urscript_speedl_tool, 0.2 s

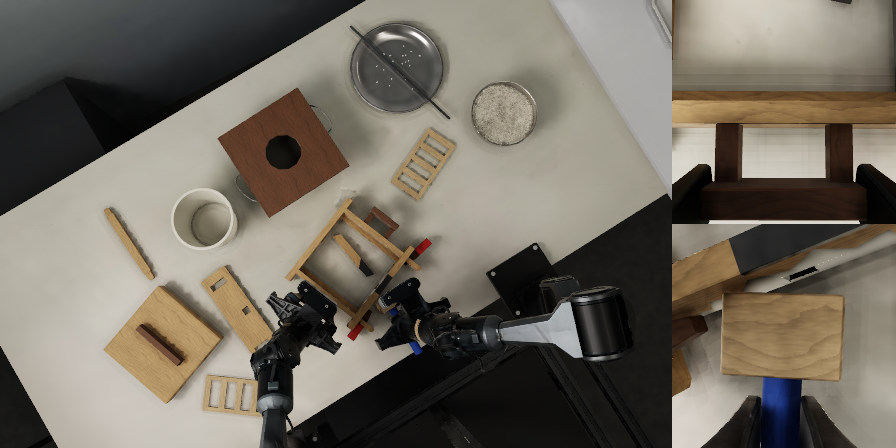R 133 1291 -63, -29 95 8, 84 22 50, 16. L -36 1270 -43, 26 90 34, 79 0 -61, 64. Camera 1331, 0 100 10, 100 0 0

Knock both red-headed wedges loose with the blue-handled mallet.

speedl(in_tool([-0.028, -0.084, 0.019, 0.01, 0.02, -0.03]), a=5) # right
rq_move(253) # right
speedl(in_tool([0.039, 0.016, 0.015, 0.00, 0.00, 0.00]), a=5) # left
rq_move(119) # left
